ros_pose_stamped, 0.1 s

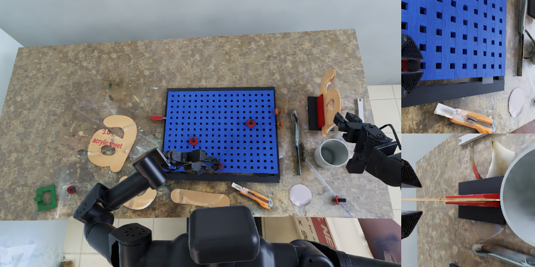R 474 -474 215, 71 -5 -70, 7 100 0, 30. L 311 14 63, -2 -73 -68, -100 3 0, 15. Camera 145 -14 1127, 28 9 -95, 1 -100 -9
right_pose: {position: {x: 0.4744, y: -0.4735, z: 0.2147}, orientation: {x: 0.031, y: 0.922, z: -0.015, w: 0.386}}
right_gripper: {position: 0.0299}
left_pose: {position: {x: 0.3115, y: 0.0136, z: 0.0632}, orientation: {x: 0.641, y: -0.657, z: 0.277, w: 0.285}}
left_gripper: {position: 0.0147}

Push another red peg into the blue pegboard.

right_pose: {position: {x: 0.4744, y: -0.4734, z: 0.2144}, orientation: {x: 0.031, y: 0.922, z: -0.015, w: 0.387}}
right_gripper: {position: 0.0294}
left_pose: {position: {x: 0.3108, y: 0.0137, z: 0.0602}, orientation: {x: 0.641, y: -0.657, z: 0.276, w: 0.285}}
left_gripper: {position: 0.0000}
